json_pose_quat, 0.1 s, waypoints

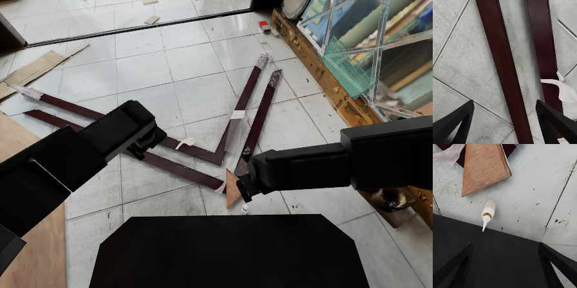R 382 -107 145, -17 -5 -98, 35 -94 -1, 79. L 551 259 148, 10 14 -98, 79 -61 -1, 75. Base. Camera 215 23 752, 50 0 -87, -1 -100 -1
{"right": {"position": [0.382, -0.107, 0.145], "rotation": [0.011, 0.981, 0.175, -0.087], "gripper": 0.079}, "left": {"position": [0.551, 0.259, 0.148], "rotation": [0.042, -0.895, -0.437, -0.078], "gripper": 0.075}, "base": [0.000, 0.000, 0.000]}

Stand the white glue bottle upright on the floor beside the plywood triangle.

{"right": {"position": [0.413, -0.149, 0.156], "rotation": [0.002, 0.983, 0.176, -0.055], "gripper": 0.080}, "left": {"rotation": [0.039, -0.894, -0.440, -0.075], "gripper": 0.076}, "base": [0.000, 0.000, -0.001]}
